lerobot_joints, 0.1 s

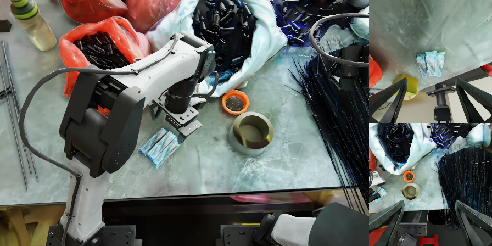R joints -32 83 104 -86 -15 -29, 275 -331 325, 49 0 -87, 0 -100 1, 98. L joints -35 124 100 -86 -3 9, 279 27 76, -25 24 -94, -70 -71 1, 96. Camera -2 -4 697, 43 -2 -90, 0 -100 2
{"right_j1.pos": -32.0, "right_j2.pos": 83.1, "right_j3.pos": 104.2, "right_j4.pos": -85.5, "right_j5.pos": -15.1, "right_j6.pos": -28.8, "right_grip.pos": 100, "left_j1.pos": -34.9, "left_j2.pos": 124.3, "left_j3.pos": 100.2, "left_j4.pos": -85.9, "left_j5.pos": -2.8, "left_j6.pos": 9.2, "left_grip.pos": 98}

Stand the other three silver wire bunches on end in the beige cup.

{"right_j1.pos": -32.0, "right_j2.pos": 83.1, "right_j3.pos": 104.2, "right_j4.pos": -85.5, "right_j5.pos": -15.1, "right_j6.pos": -28.8, "right_grip.pos": 100, "left_j1.pos": -34.9, "left_j2.pos": 124.3, "left_j3.pos": 99.8, "left_j4.pos": -85.1, "left_j5.pos": -3.2, "left_j6.pos": 9.2, "left_grip.pos": 98}
